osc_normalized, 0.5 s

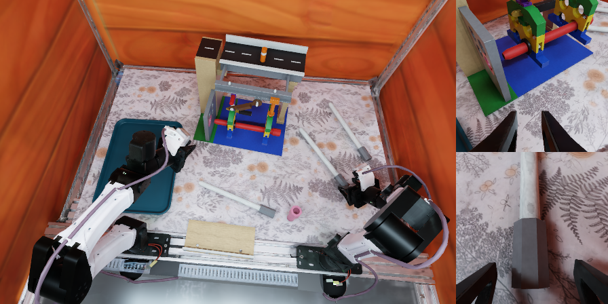R 255 -390 26, 60 39 -70, 53 -85 -1, 63. L 285 160 171, 67 -61 -42, -67 -74 0, 22. Camera -135 19 940, 47 2 -88, 8 -100 2

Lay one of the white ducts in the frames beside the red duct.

[0.000, 0.002, 0.000, 0.004, 0.000, 0.001, -0.39, 0.000, 0.000, 0.000, 0.000, 0.000, 0.000, 0.52]
